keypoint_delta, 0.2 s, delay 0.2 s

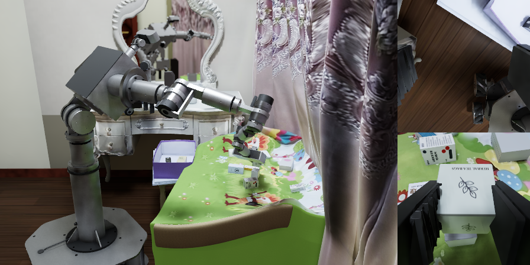R 296 750 1635, 43 57 70, 85 0 -52, 32. L -323 640 2182, -1 100 -1, 60 0 -80, 72. Camera 852, 0 34 94, 100 0 0

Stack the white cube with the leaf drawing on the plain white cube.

R500512500502500497495500502 L502500498500500500501500500
